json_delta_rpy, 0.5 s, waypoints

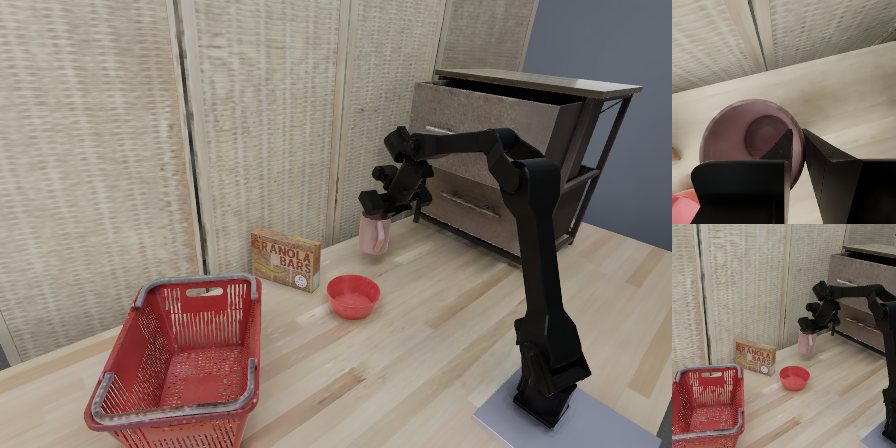R 486 -129 132, 45 -10 -89, -22 -97 0, 6. Camera -85 542 536, 67 -59 -45, -64 -77 6

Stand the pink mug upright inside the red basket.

{"arm": {"position": {"x": -52.2, "y": 178.4, "z": 64.6}, "rotation": {"roll": 1.1, "pitch": -1.8, "yaw": 26.7}, "grip": 0.00}}
